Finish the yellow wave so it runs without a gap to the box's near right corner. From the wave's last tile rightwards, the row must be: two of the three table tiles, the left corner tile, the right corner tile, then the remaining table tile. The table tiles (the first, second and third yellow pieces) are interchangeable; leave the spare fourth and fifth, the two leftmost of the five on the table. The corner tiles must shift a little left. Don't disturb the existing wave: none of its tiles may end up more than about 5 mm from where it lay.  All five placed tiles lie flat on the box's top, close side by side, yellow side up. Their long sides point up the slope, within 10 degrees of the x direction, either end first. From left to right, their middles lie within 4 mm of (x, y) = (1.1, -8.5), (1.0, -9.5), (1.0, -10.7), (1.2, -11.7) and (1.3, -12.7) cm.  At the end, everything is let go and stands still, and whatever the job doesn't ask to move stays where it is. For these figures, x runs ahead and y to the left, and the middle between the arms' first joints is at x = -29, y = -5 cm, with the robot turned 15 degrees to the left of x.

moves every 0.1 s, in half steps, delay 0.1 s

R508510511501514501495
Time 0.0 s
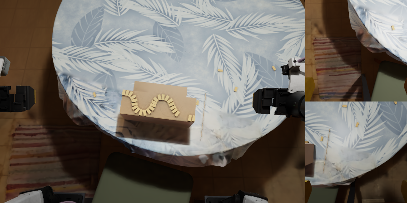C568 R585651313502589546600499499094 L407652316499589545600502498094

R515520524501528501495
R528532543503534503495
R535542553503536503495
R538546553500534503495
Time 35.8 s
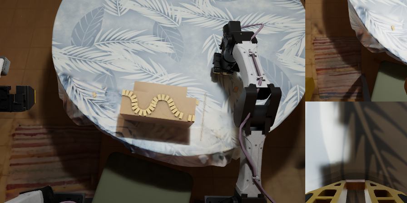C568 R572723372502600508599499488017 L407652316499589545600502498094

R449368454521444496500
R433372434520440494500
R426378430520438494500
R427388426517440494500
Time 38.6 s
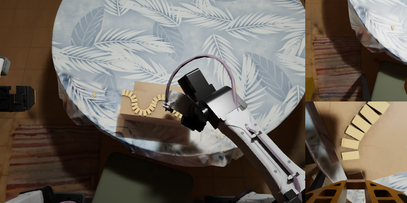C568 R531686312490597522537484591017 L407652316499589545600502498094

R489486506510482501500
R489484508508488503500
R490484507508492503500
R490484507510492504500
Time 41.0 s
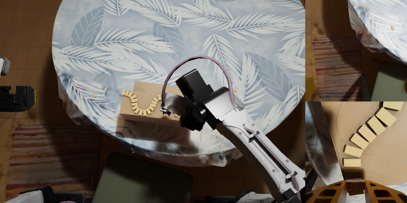C568 R529686313488597523530481594017 L407652316499589545600502498094

R496524499492500500500
R496524499490500499500
R497524497492500497500
R499520499493500499500
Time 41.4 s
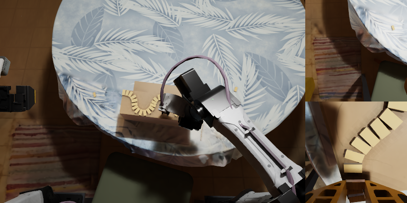C568 R529689313489597520530484594017 L407652316499589545600502498094

R494514497
R492510497494500506500
R492510497496500504500
R496510496
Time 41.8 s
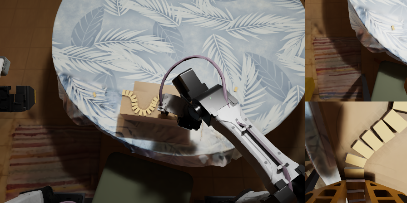C568 R528690313489598519529485594017 L407652316499589545600502498094

R499508496
R499510496
R499510496
R501508496
R501508496
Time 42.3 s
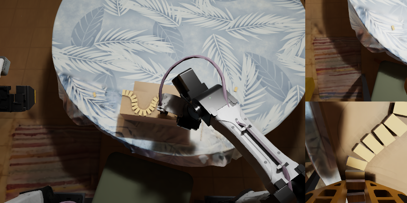C568 R527690313488597519529486595017 L407652316499589545600502498094

R501508496
R501508496
R501508496
R501508496
R501508496
R501508496
R503494494500500503500
R503478494504500504500
R503474494506500506500
R503472494507500507500
R503470494508500506500
R504468496510500504500
R506468500510502504500
R506470500510502504500
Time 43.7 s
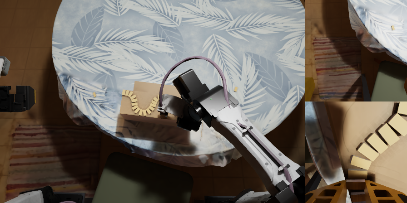C568 R527690312486597518529487595017 L407652316499589545600502498094

R504472501508500503500
R504472501508500503500
R506472503508500503500
R506474503508500503500
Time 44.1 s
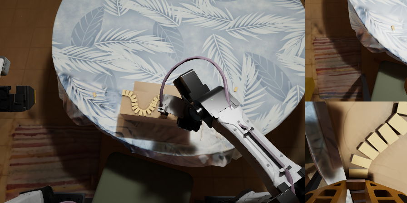C568 R527689312486597519530486595017 L407652316499589545600502498094

R503480503507500501500
R500490503
R501496504
R501496504
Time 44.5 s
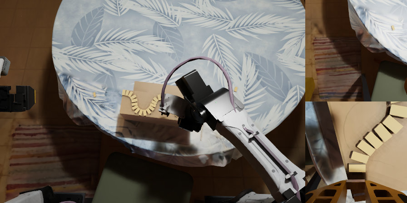C568 R527686312484596521530484594017 L407652316499589545600502498094

R501496504
R501496504
R501496504
R500496503
hold
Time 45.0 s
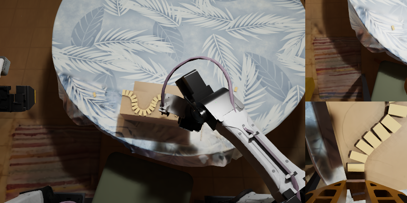C568 R527686312485596522530483594017 L407652316499589545600502498094

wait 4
R503508500499500496500
R507516501496502493500
R508522503494502491500
R507526504493502490500
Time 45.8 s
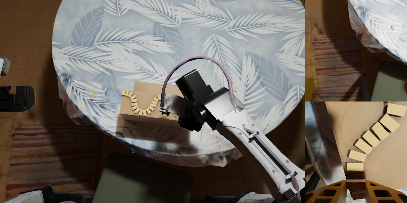C568 R528686312486596522530483594017 L407652316499589545600502498094

R506526503493502490500
R503528503493500493500
R501526501492500494500
R496524501492500497500
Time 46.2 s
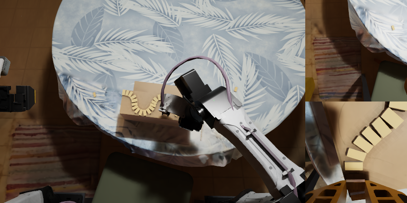C568 R529688312489597521530484594017 L407652316499589545600502498094

R489522500493500501500
R492518500494500503500
R493516501
R493516501
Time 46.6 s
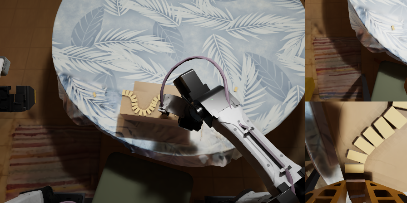C568 R529689313489597519530485594017 L407652316499589545600502498094

R492516500
R492516500
R492516500
R493514499
R497512497
R499508499
R500506497
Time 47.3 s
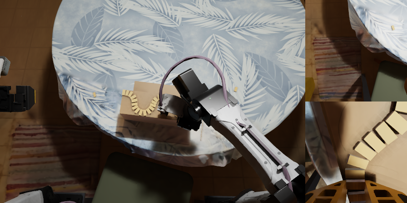C568 R528690313488598518530486594017 L407652316499589545600502498094

R501506496
R503504497
R503504497
R503504497
R503504497
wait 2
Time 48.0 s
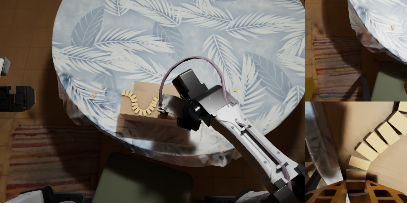C568 R528691313488598517530487595017 L407652316499589545600502498094

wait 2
R500496500
R500494500
R500494500503500500514
R500494500503500500510
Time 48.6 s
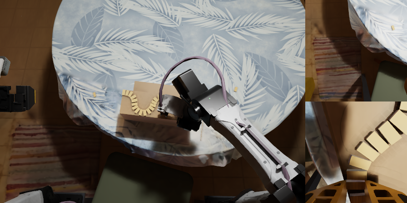C568 R528691312488598517530487595023 L407652316499589545600502498094

R500494500
R501494501
R501494501
R501494501
R503482500506500503500
R504468499510500504500
R504460499513500507509
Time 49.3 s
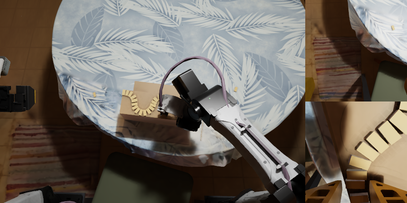C568 R528690312488598518530486594027 L407652316499589545600502498094

R503458497513500507509
R503468497510500504505
R501476499507500504500
R521474513503502500500
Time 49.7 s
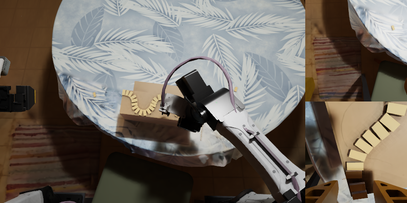C568 R528686312485596523530483594035 L407652316499589545600502498094

R538470527500502497500
R555468544500502497500
R560476558500498497500
R562488557497494497500
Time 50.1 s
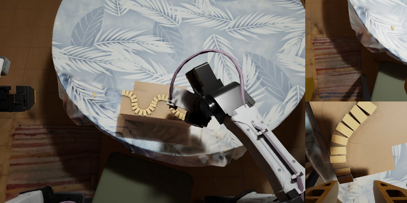C568 R535683316487597523535483592035 L407652316499589545600502498094

R559502554496492499500
R556510554496490499500
R558516553496490499500
R536510537497490500500
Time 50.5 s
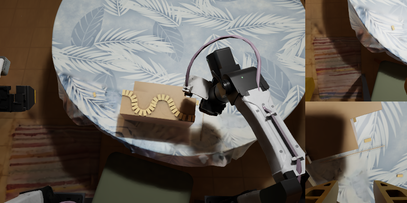C568 R548685326490598519537485592035 L407652316499589545600502498094

R535514536499490499500
R538520544499492499500
R551530554499494499500
R536522543500494500500
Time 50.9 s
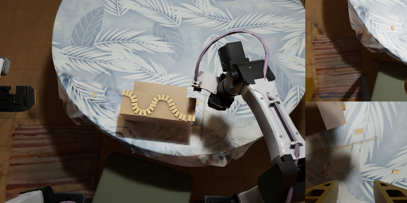C568 R556690331492598516537488592035 L407652316499589545600502498094

R535522541500492500500
R539522548500492500500
R552534558
R538526544
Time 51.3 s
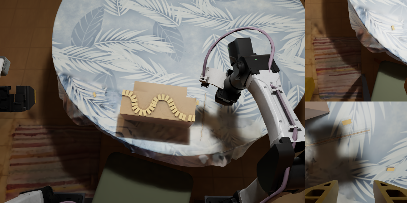C568 R564696337494599514537489592035 L407652316499589545600502498094

R536524543500494500500
R541524550501494499500
R553534557500496497500
R541528541
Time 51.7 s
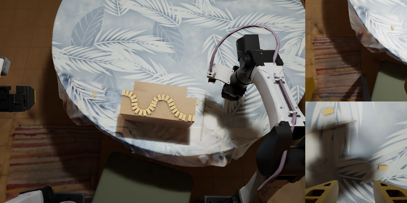C568 R571701343494599512537491592035 L407652316499589545600502498094

R542528543500494497500
R546528550500494497500
R555534553499496496500
R552544544497498494500
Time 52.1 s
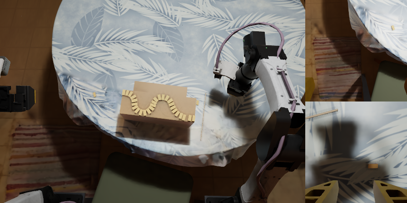C568 R577706348495599511537492592035 L407652316499589545600502498094

R541540536497496494500
R535534533497496494500
R528524528500496494500
R522522523500496494500
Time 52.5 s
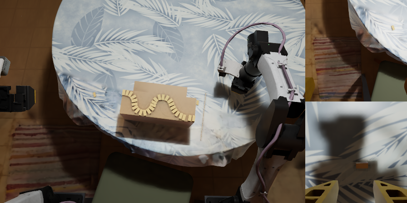C568 R582713352497600508538494592035 L407652316499589545600502498094

R518522519
R515522518499498496500
R517522514
R517520514
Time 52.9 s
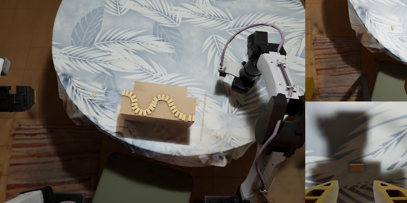C568 R584716354498600507538494592035 L407652316499589545600502498094

R514518511497500494500
R513520513497500494500
R511518511497500494500
R508512511
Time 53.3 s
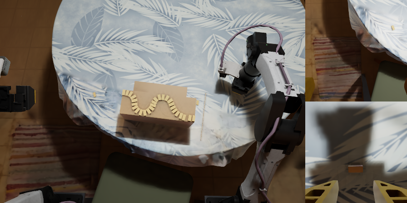C568 R585719354500600504538496592035 L407652316499589545600502498094

R507506513
R506502511
R504504510
R504504510
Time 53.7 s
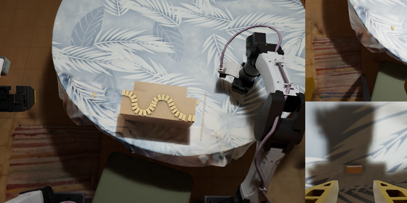C568 R585719354500600505538496592035 L407652316499589545600502498094

R504504507
R503504503
hold
hold
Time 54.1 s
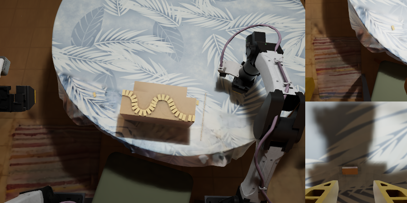C568 R586720356501600505538495592035 L407652316499589545600502498094

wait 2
R503512494494502497500
R504522490493504496500
R506526489490504496500
R504522487492504497500
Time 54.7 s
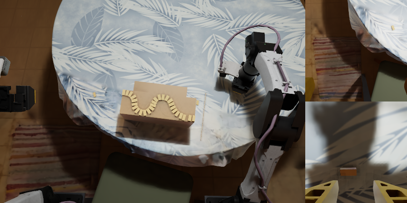C568 R587722356503600503539496592035 L407652316499589545600502498094

R502520487493504499500
R500516489493502499500
R500518489493502499500
R499518490494502500500
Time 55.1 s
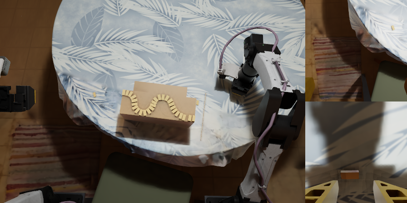C568 R587725355504600500539498592035 L407652316499589545600502498094

R499516490494502500500
R499516490494502500500
R499514490
R497512491
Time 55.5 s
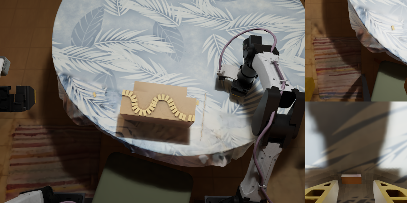C568 R587727354504600498539500592035 L407652316499589545600502498094

R497506491497502500495
R499504493497502500495
R499504493497502500495
R499504493497502500495
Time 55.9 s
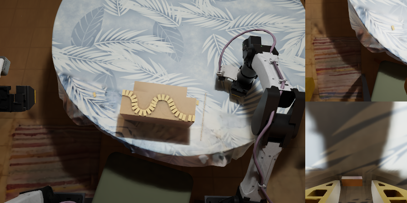C568 R587727354504600498539500592031 L407652316499589545600502498094

R499504493497502500495
R499504493499502501495
R499504493499500501495
R499504493499500501495
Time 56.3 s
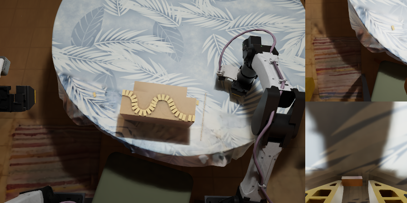C568 R587727354504600498540500592024 L407652316499589545600502498094

R497502494499500501495
R497502497499500501495
R497502497499500501495
R497502497499500501495
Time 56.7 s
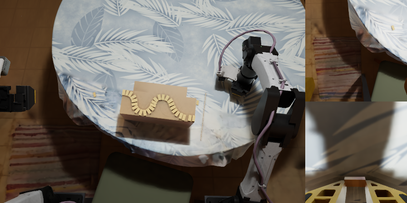C568 R587727353504600497540501592018 L407652316499589545600502498094

R497502497499500501495
R499502499499500501495
R497502497499500501508
R499502499
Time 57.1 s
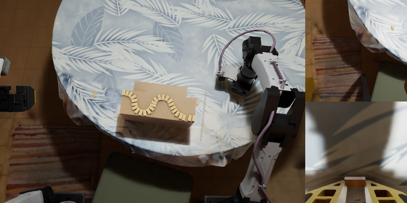C568 R587727353504600497540501592018 L407652316499589545600502498094

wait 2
R499486501503500500500
R499468507508500500500
R500458508511500500500
R500446511513500499500
R496426507514498497500
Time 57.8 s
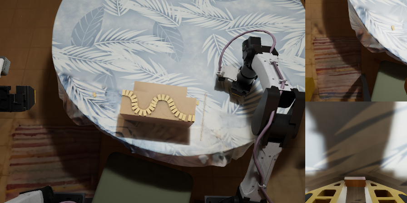C568 R587727353503600497540502592018 L407652316499589545600502498094

R493406507517496494500
R479380490520496494500
R461368471520494494500
R445368456518494493500
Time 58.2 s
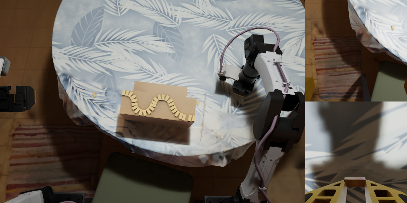C568 R584716348504600498539501592018 L407652316499589545600502498094

R441372449517494492500
R441380443517496492500
R444384440516498490500
R442388439516498490500
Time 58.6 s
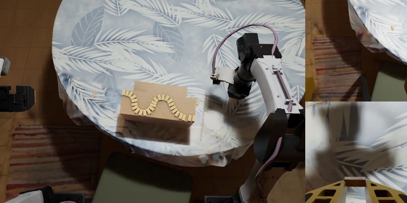C568 R574702339505600500535498594018 L407652316499589545600502498094

R441392437517498492500
R444414443517500492500
R447432449516500493500
R452448452514502494500
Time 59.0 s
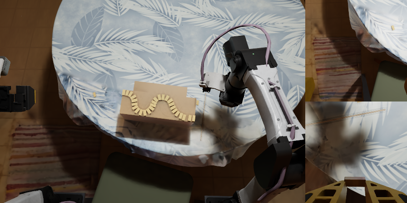C568 R561688326507600503531495595018 L407652316499589545600502498094

R449468452514502494500
R445480453514502494500
R455484463514502494500
R462490473514504494500
